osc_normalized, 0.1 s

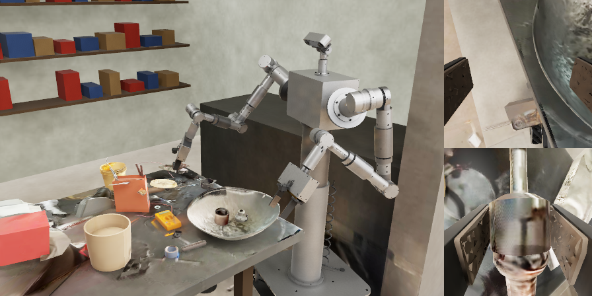R 560 -336 63, 33 -28 -90, -36 -92 16, 41. L 377 438 167, 58 -1 -82, 0 -100 1, 78. Camera 1018 1616 884, -32 -88 -34, -94 34 0

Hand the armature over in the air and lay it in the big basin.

[0.001, -0.001, 0.039, 0.000, 0.000, 0.000, 1.00, 0.000, 0.000, 0.000, 0.000, 0.000, 0.000, -1.00]
